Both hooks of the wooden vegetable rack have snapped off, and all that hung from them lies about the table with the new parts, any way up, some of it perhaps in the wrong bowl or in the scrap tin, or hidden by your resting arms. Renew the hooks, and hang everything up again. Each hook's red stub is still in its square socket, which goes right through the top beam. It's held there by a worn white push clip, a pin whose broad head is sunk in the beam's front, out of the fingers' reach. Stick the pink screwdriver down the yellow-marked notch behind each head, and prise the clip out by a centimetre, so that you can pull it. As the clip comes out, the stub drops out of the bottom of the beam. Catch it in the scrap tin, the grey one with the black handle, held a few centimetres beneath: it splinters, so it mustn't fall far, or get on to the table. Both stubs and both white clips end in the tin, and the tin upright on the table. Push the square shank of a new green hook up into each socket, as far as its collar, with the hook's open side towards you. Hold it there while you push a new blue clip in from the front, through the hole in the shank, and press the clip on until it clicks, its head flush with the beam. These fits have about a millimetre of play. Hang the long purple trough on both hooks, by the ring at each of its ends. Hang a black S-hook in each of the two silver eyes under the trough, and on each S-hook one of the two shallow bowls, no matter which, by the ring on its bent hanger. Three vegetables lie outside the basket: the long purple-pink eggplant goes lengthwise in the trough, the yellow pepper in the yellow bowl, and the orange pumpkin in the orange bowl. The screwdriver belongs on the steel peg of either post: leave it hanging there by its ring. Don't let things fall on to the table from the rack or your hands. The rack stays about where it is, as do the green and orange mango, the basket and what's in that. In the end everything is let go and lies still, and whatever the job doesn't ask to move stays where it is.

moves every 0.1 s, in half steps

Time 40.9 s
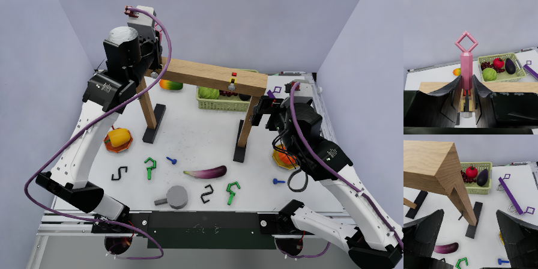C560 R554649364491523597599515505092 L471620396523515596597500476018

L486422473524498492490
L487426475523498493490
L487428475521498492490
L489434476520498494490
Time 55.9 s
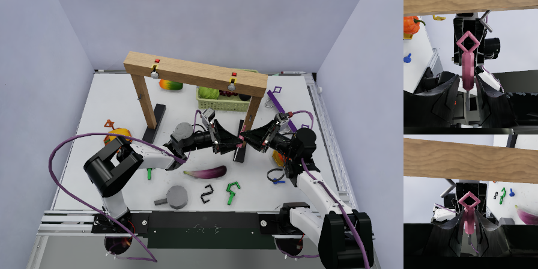C560 R537680359419503559506600504017 L536681350598491518492400496029

L462502488
L451500484504504498500
L461494487505504496500
L465494495505502496500
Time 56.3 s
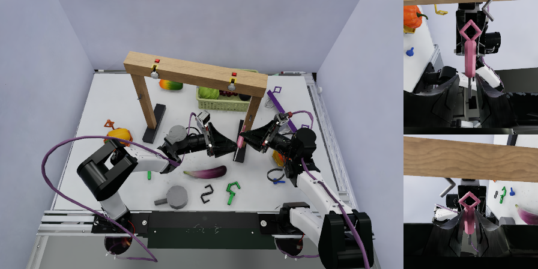C560 R537680358419503558506600503017 L531683347598492517492400496030

L472496496
L470496495
L471492498
L473490497503500495500
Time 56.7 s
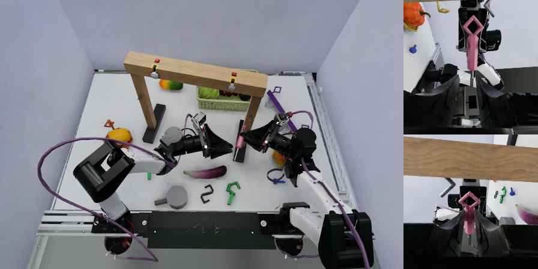C560 R537680358419503558506600503017 L527684347598492517493400497030

L479490499
L486490500
L492490502
L499490506
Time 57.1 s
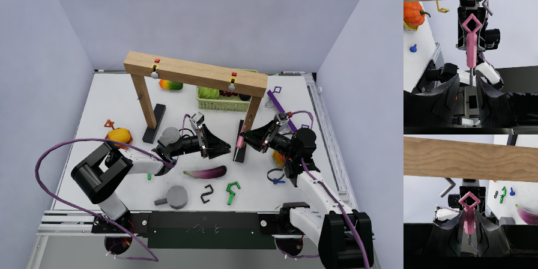C560 R537680358419503558506600503017 L526683347598492517493400496030

L505490508
L506490509501500498500
L506490509
L505490510
L505488510
L505488510
L505488510
L505486510
L505486510
L505488510
L505486510
L505486510
L505486510
L504486512
L504486512
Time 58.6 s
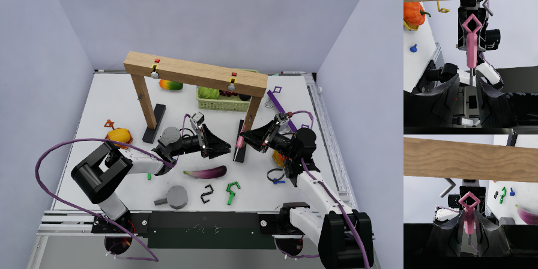C560 R537680358419503558506600503018 L526683347598492517493400496030

L504490509
L503494507
L503496507
L503496507
L503496507
L503496507
L503496507
L503496507
L504496505
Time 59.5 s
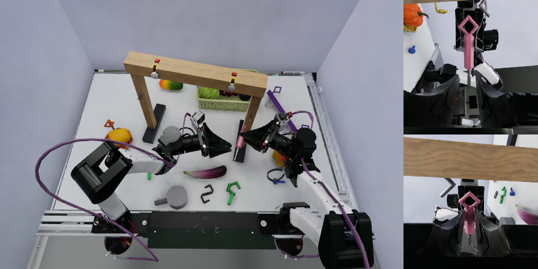C560 R537681358419503558506600503018 L527682347598491517492400495030

L502498504
L501504503
L501506503
L501506503
R512502500510512499490 L501506503
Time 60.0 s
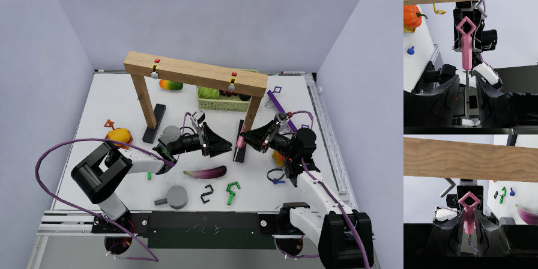C560 R537680358419503559506600503018 L527681347598491517491401495030

R523504500517524499490 L501506503
R533512500527536498490 L501506503
R538514503534542495490 L501506503
R538512512538548493490 L501504503
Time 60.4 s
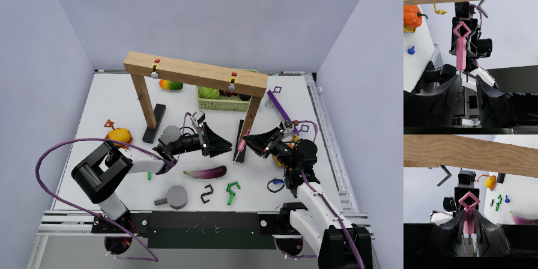C560 R541684357428499570508599510017 L527682347598491517492400495030

R535506520540552492490
R532498525541554491490
R526492526540554489490
R527484529539556487490
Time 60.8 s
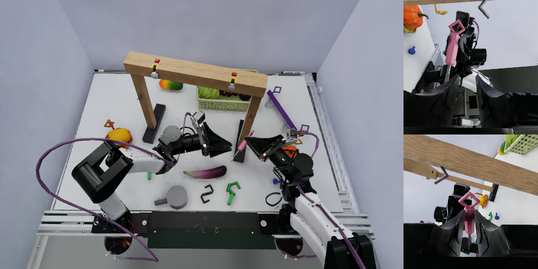C560 R544686358445490583516596522017 L527682348598491517492400495030

R530476528537558486490
R533472526535560482490
R536468522533562481490
R539466517528564478490
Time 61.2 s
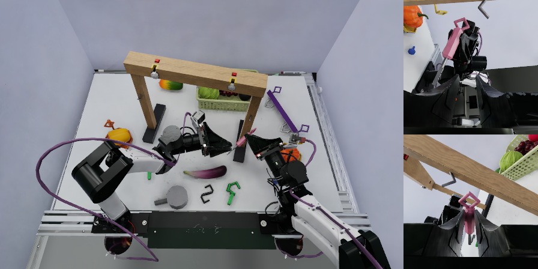C560 R545684360463482591531590530017 L527682348598491517492400495030

R539466513525564475490
R542464508518564471490
R545456504515564469490
R543440499510562466490
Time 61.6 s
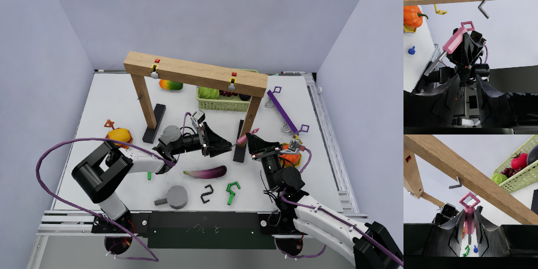C560 R547681359482478596550582528017 L527682348598491517492400495030

R540430497505560463490
R535420496499556457490
R529420495491552450490
R517400499489542441490
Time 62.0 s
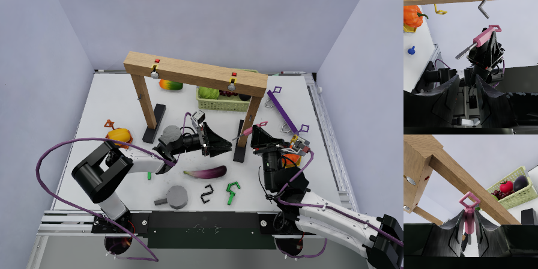C560 R550664357501475597566573518017 L527682348598491517492400496030

R502392501487532435490
R495384508488526433490
R489384510488520433490
R485386512488518433490
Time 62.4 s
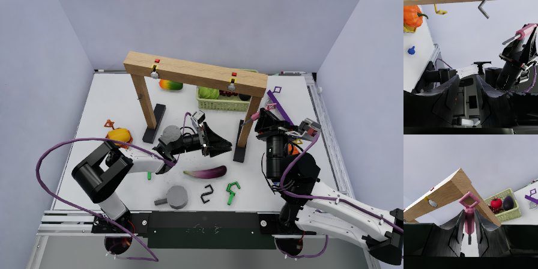C560 R551641357510475596581558507017 L527682348598491517492400496030

R481382512487516435490
R474380512487516435490
R467380515487516435490
R455386523485518437490
